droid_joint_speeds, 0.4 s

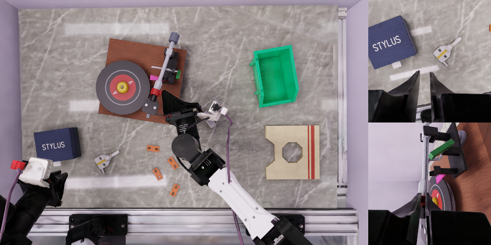R joints 45 115 67 30 34 88, 438 52 152, 95 18 -24, -19 -25 -95, 7. L joints 22 54 57 -59 21 28, 216 344 192, 62 -13 -77, -21 -98 0, 14. Camera 359 1 856, 0 1 -100, 0 -100 -1

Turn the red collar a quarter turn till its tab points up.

[0.05, 0.06, 0.51, -0.79, 0.14, -0.41, 1.00, 0.00, 0.00, 0.00, 0.00, 0.00, 0.00, 0.83]
